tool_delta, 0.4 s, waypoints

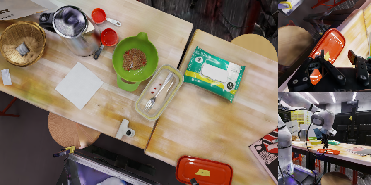R 225 913 -333, -18 86 47, -41 -50 76, 66. Camera 991, 0 100 4, 100 0 0

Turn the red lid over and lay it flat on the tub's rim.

R502460489454465540493
